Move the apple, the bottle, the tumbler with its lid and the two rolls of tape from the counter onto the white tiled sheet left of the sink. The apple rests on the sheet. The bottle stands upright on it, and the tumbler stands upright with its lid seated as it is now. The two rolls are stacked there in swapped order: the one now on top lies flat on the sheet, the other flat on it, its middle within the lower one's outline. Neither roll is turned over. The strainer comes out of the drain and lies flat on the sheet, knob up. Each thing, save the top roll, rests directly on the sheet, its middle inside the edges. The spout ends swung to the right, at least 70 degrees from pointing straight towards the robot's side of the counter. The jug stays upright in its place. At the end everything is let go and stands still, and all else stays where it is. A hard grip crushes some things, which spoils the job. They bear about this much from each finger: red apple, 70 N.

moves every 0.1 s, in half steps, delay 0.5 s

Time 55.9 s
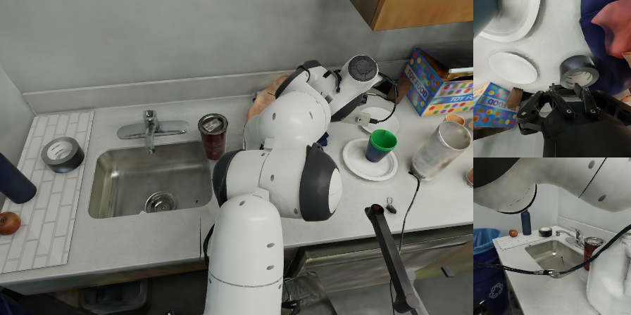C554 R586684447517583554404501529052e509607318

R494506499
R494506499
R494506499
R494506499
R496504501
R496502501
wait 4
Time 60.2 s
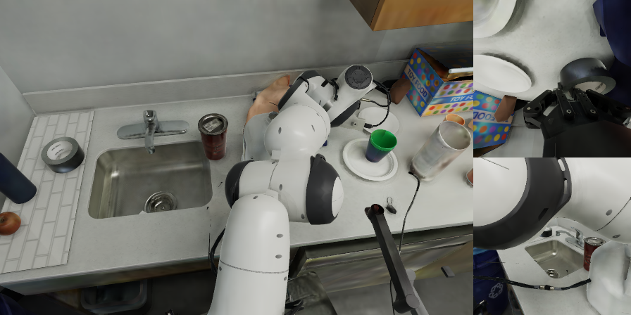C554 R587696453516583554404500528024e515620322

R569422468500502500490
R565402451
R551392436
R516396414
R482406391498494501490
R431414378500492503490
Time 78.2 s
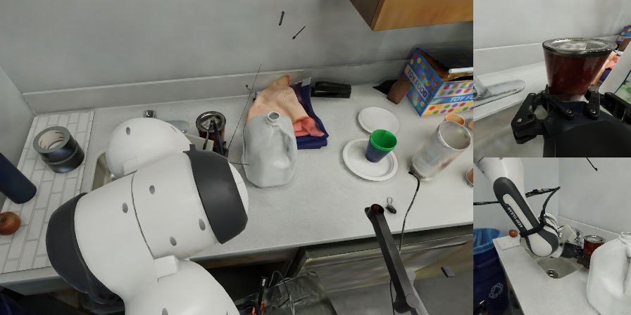C554 R476691413534536587593499464079e470577289

R365388426501484502490
R355422424500484500490
R351446425500484500490
R348480424502486499490
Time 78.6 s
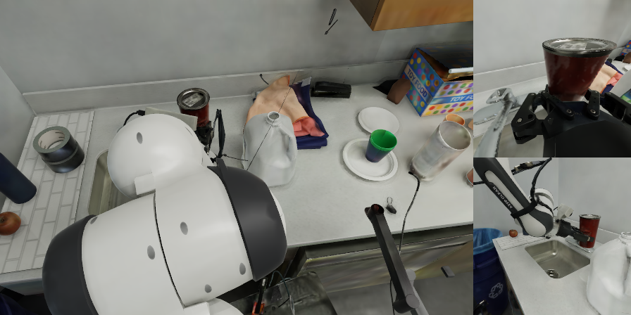C554 R463665413527535590596499472079e479568276

R350502427502488499490
R351526432503490498490
R352544436503490498490
R353558443504490499490
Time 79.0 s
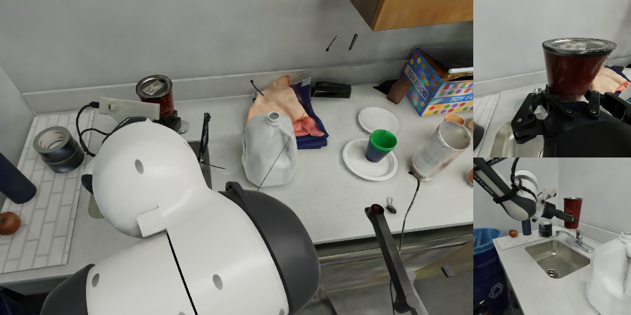C554 R439649405515535592599500484079e484564266

R351566447504492502490
R352572449505494503490
R351574450505494503490
R353578451505494503490
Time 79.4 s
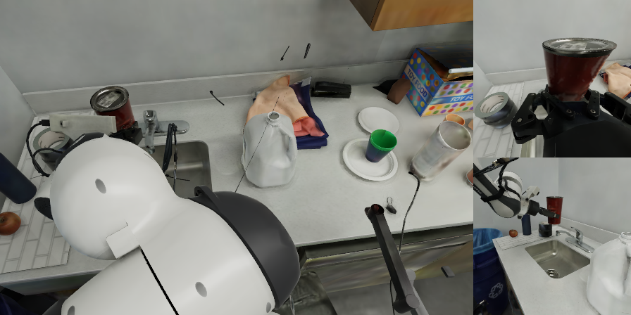C554 R414650393504536593600500496079e480564264

R357580452505494503490
R375580462505498506490
R390582468505500506490
R418580481507502505490
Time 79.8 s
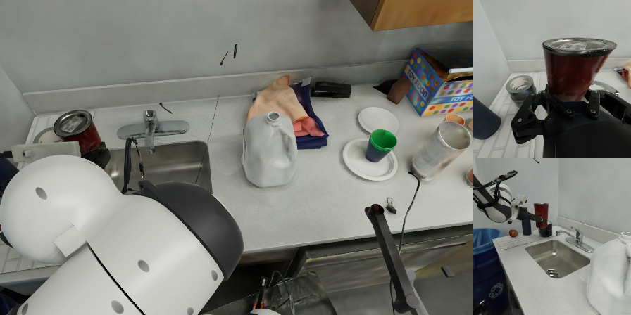C554 R391661382495536593600498506079e469568267

R440578489507504505490
R466566499507506505490
R484554505507506505490
R493534508508506504490
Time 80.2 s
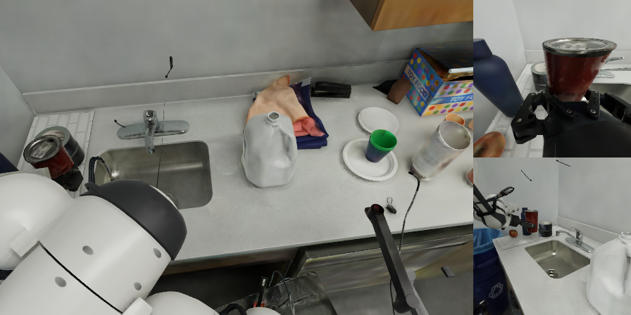C554 R369674373488537592599498514079e456575271

R496518508509506505490
R497500505509504505490
R498498501508504504490
R502498499508504504490
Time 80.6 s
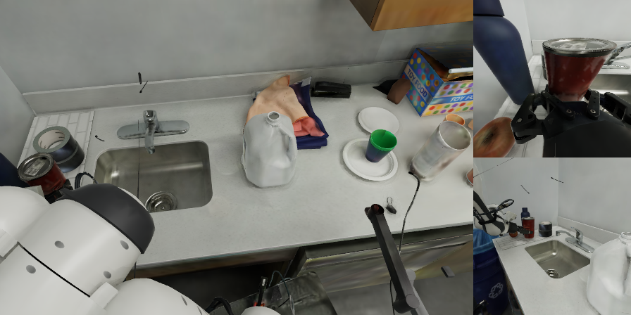C554 R360688370487538591599498515079e446582275

R503498498507504505490
R503498498507504505490
R503498498507506505490
R503498498505506503490
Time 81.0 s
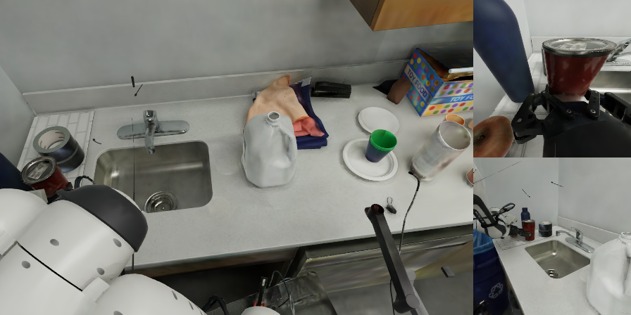C554 R360692371487537592599499514079e443585276

R503498498507504502490
R503498498507504502490
R503498498507504502490
R503498498507504502490
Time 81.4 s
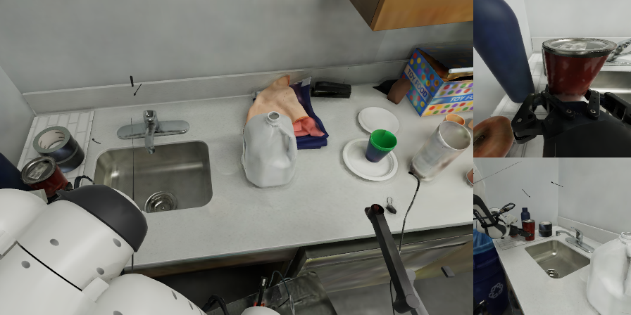C554 R359692371487537592599499515079e443585276

R503498498507504502490
R503498498505504503490
R503498498
R503498500
R503498500
R503498500
R503496500501502502514
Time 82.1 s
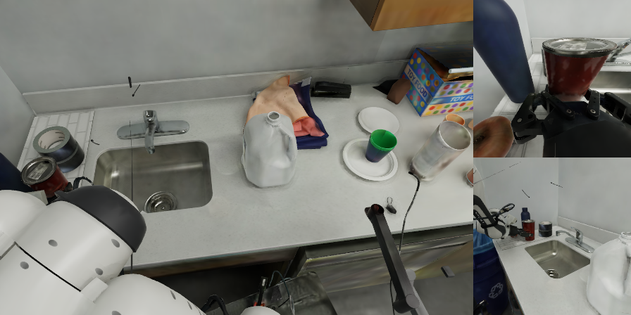C554 R359692371488536593599499514079e443586276

R504496499501502502510
R504496499501502502509
R503498498
R505494483
